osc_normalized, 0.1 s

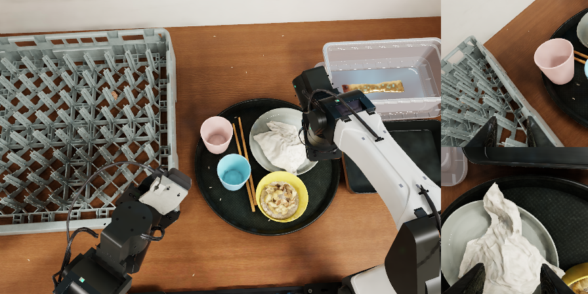R 328 -203 125, 20 -19 -96, -98 -5 -20, 40. L 244 130 209, 87 -26 -41, -45 -77 -45, 23. Camera 28 28 885, 37 -1 -93, -5 -100 0

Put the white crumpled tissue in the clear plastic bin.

[-0.005, -0.001, -0.039, 0.002, 0.006, -0.004, 0.13, 0.000, 0.000, 0.000, 0.000, 0.000, 0.000, 0.52]
